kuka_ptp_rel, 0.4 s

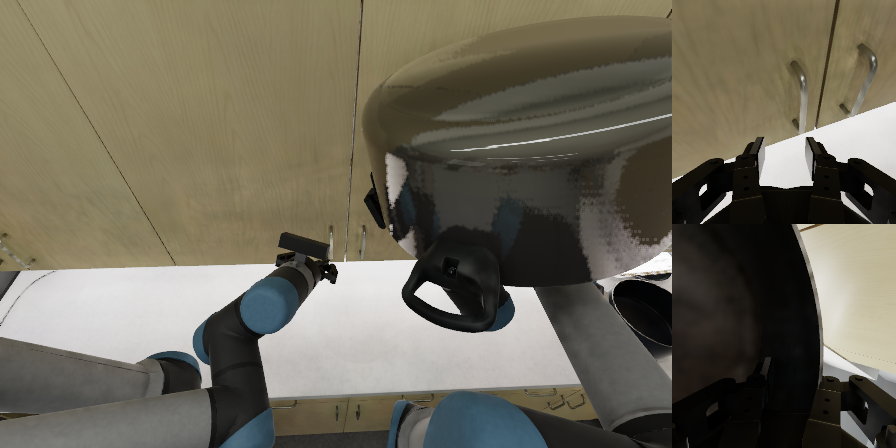R joints -198 -103 127 -283 -46 -195, 277 -60 799, 33 62 71, 34 63 -70, 17. L joints -253 -115 143 -152 -50 -40, 387 45 447, 74 -21 -63, -32 -95 -5, 36. Camera -61 19 1074, 67 -3 -75, -2 -100 2

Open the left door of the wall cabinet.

R: PTP_REL {A1 -1.59, A2 0.89, A3 1.69, A4 -0.94, A5 0.81, A6 -1.85}
R: GRIP(0.0)
L: PTP_REL {A1 -1.62, A2 1.50, A3 0.74, A4 -2.86, A5 3.46, A6 -1.98}
